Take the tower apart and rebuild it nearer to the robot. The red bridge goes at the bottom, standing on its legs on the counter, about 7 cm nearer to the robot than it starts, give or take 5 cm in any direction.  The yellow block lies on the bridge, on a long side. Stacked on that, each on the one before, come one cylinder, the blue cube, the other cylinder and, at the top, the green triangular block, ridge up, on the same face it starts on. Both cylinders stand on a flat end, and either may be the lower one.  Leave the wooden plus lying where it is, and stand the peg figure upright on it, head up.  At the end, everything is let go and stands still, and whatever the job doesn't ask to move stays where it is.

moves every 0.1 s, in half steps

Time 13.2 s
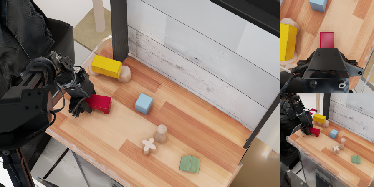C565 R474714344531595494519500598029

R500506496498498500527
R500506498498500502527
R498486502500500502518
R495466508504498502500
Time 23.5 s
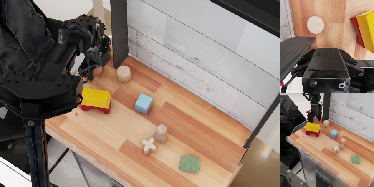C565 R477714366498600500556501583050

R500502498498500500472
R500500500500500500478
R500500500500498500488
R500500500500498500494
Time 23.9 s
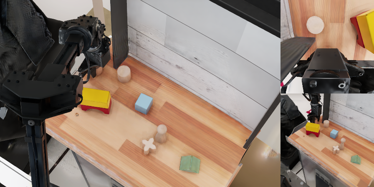C565 R477714366498600499556502583028

R500480504502498498494
R501458510504500498494
R499438508504500498504
R502418506
R502410502506486498500
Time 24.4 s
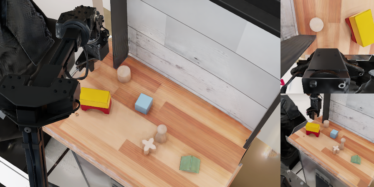C565 R476705366497600499557503582028

R500406498506474500500
R501420482502452498500
R506434470502436496500
R507456460502422498500
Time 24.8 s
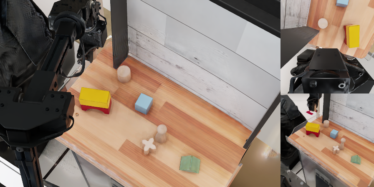C565 R476692362497600499522501597028

R507476456502412498500
R508486454502406498500
R507488456502404498500
R505496456502404498500
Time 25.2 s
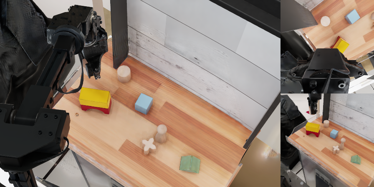C565 R477691353498600497454502589028

R505502458504410498500
R505514462504420498500
R507520466504430496500
R506518476502450496500
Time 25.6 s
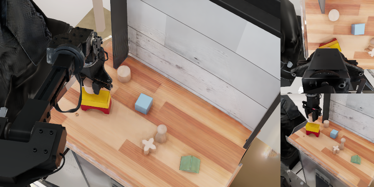C565 R478695346500600497416501554028

R505512484500466498500
R502504494502482498500
R504498498502494498500
R504494500
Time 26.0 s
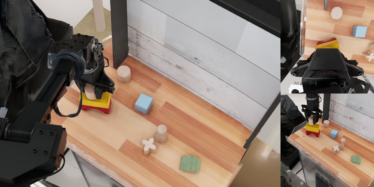C565 R478697344500600497410501543028

R502492502
R502494500
R504494500
R502496500
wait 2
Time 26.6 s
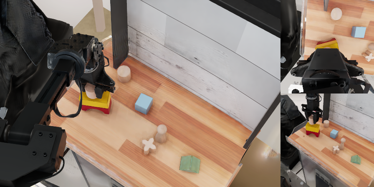C565 R478696344501600498409501542028

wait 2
R500512498
R502524496
R500524496
R502518498
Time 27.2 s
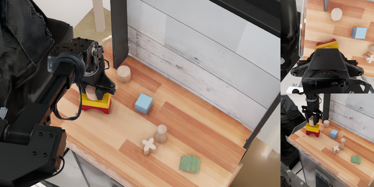C565 R478698344501600500409501541028

R500514498
R500512498
R500510498496502500528
R500510498496500500528
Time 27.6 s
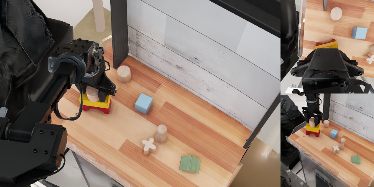C565 R479699344502600499409502541045

R500490504500500500518
R501470508
R500454504
R500442506
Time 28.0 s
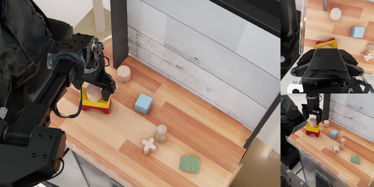C565 R479694344501600498409502541055

R506450502504504500500
R510460503504506500500
R532482501498504500500
R552500500
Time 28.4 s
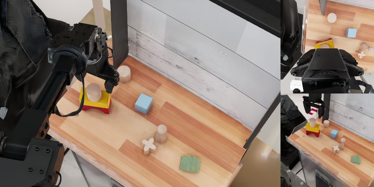C565 R482687344502600500409502542055

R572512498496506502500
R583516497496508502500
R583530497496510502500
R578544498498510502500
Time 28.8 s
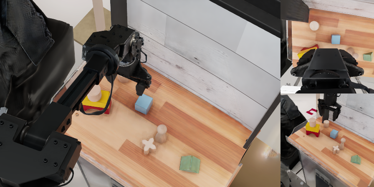C565 R497690344502600499410502544055

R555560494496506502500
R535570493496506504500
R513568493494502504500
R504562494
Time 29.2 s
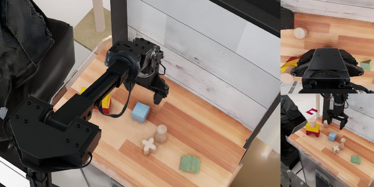C565 R504701344502600499412502546055

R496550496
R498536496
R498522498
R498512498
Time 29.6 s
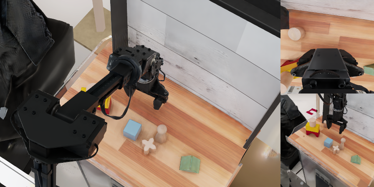C565 R504706344502600498411503546055

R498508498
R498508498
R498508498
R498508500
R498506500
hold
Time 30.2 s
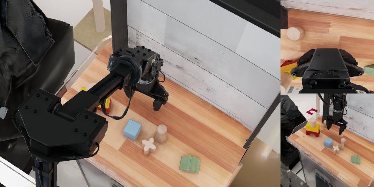C565 R504707344502600497411503546055

hold
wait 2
R498484496502488500500
R496470494502476500500
R493466483502454500500
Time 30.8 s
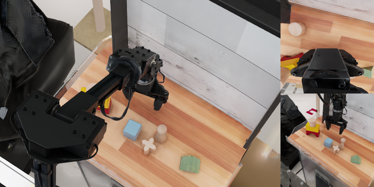C565 R504705343502600497405503532055

R492464479502434500500
R488476471502420500500
R486486469504410500500
R484492469502408500500
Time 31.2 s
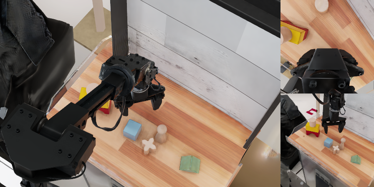C565 R501703337502600497405502469055

R485492467502404500500
R486494471504412500500
R488496473502420500500
R490510479502440502500
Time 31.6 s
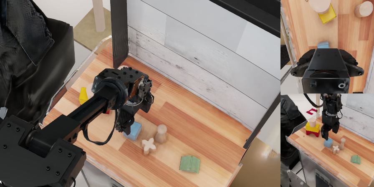C565 R499703331503600499443501418055

R491524481500456502500
R493522489500480502500
R496518496
R498512498
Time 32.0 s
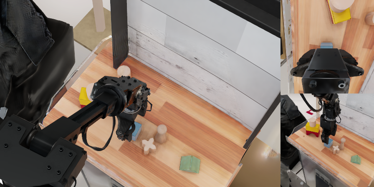C565 R498707329503600500456501410055

R498504498
hold
hold
R498510498
R498518498
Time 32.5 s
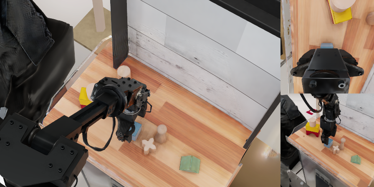C565 R498707329503600501455502411055

R496528500
R492530503498498502500
R494526502
R494520500
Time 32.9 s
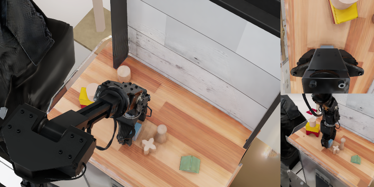C565 R498713329502600500455501411055

R496512500500498500488
R496506500500500500488
R498502502500500500472
R498502500500500500478
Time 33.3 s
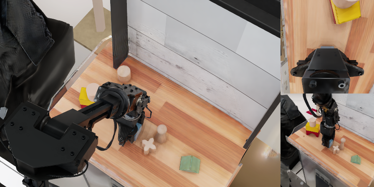C565 R498714329502600500455501411032

R496502502500500500488
R498500502500500500492
R500484506502500500492
R503468510504500498492
R501448508
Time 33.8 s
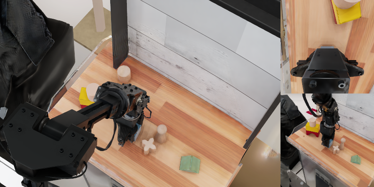C565 R497712328502600499455499411030

R500428506
R497418512504508498490
R493412517504518496490
R476416528506536496490
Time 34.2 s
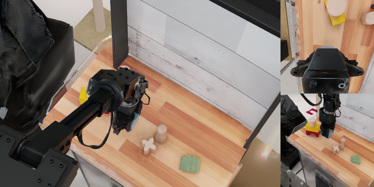C565 R496700329501600499450499414030

R461422539506548496490
R446446546502558498490
R440466547500564498490
R442484546498560498490
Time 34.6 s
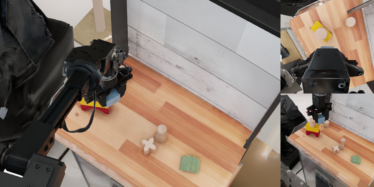C565 R486689338501600500413501450030

R444494544498556498490
R457504533498540498490
R468508524500526498490
R485504513500512498490
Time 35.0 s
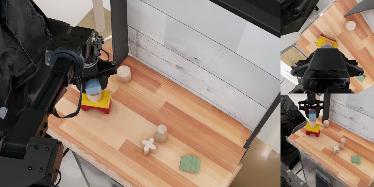C565 R478690343501600498403500476030

R496498506
R500496504
R502496504
R502496504
R502496504
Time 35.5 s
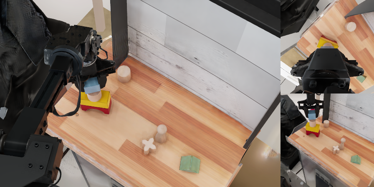C565 R478690344501600499403500476030

hold
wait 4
R498510494
R499520492498502502490
R500518494
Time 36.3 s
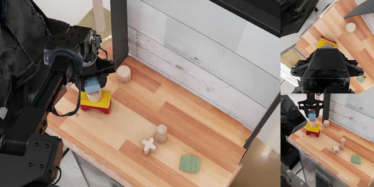C565 R478691344501600499403501476030

R498516494
R500510496
R498508496
R500504498500500500526
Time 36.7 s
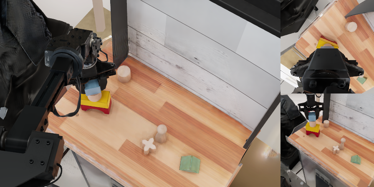C565 R478692344501600498403501476034

R500504498500500500526
R500486498502500500518
R500468500
R500452502
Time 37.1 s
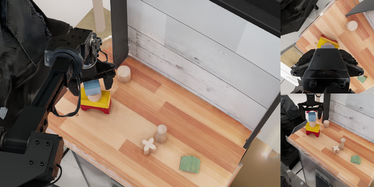C565 R478692343501600497403500476055

R500438504
R506444506510498501500
R509456509516496503500
R522474522529492508500
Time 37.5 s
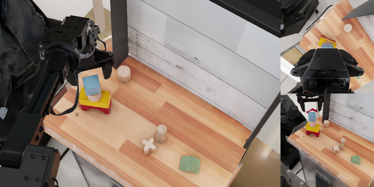C565 R478682346500600504403501474055

R535488539545486512500
R550498552547488514500
R558502557541490515500
R560520555529496510500
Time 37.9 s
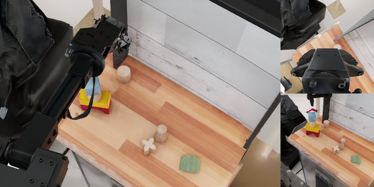C565 R484680355489594531407501463055

R558536549515500507500
R538554531506500504500
R523566516
R510570503
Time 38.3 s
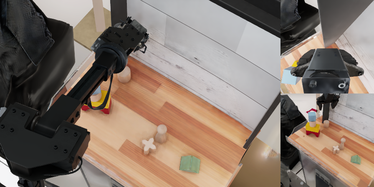C565 R492691363487591539407502462055

R506570496
R504566494
R504562494
R504544494
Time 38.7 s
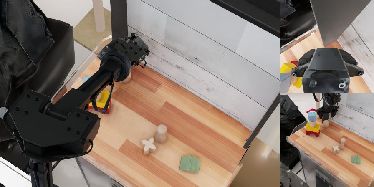C565 R492703363486591538407502462055

R504530496
R504516498
R504508496
R504502496
